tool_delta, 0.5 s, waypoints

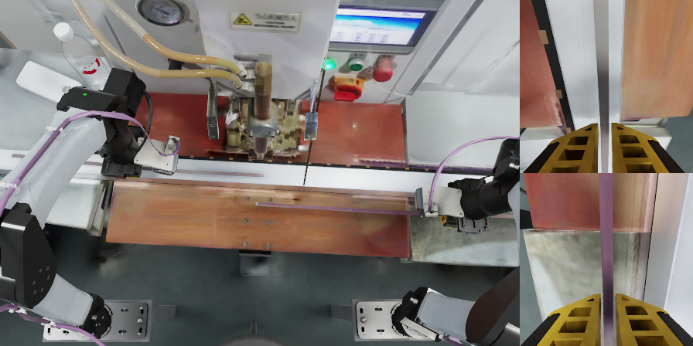R 384 821 170, -17 99 1, 4 0 100, 7. L -249 803 264, -3 100 -4, -7 -4 -100, 7. Camera 877, 1 95 30, 100 -1 0

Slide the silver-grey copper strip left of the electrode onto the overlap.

R500500500500500500493 L499483501504499501493
